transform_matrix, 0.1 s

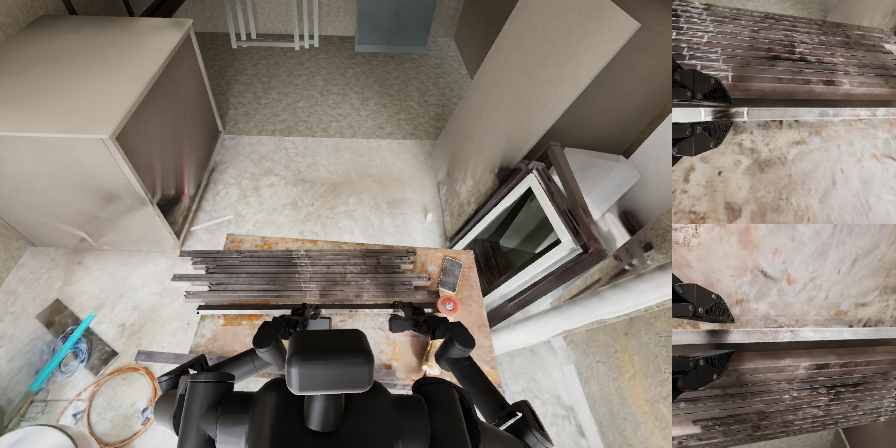R 442 -243 41, 53 36 -77, 82 3 58, 33. L 416 59 47, 55 -32 -77, -82 -3 -57, 20. Camera -85 -14 1231, 62 1 -79, 3 -100 2
right matrix: -0.232 0.815 0.531 0.442 0.932 0.029 0.363 -0.243 0.280 0.578 -0.766 0.041; gripper: 0.033
left matrix: -0.160 -0.822 0.547 0.416 -0.946 -0.031 -0.323 0.059 0.283 -0.569 -0.772 0.047; gripper: 0.020

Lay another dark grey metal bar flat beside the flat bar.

right matrix: -0.240 0.815 0.527 0.441 0.929 0.035 0.367 -0.239 0.281 0.578 -0.766 0.036; gripper: 0.005
left matrix: -0.159 -0.821 0.549 0.417 -0.946 -0.033 -0.323 0.059 0.283 -0.571 -0.771 0.047; gripper: 0.005
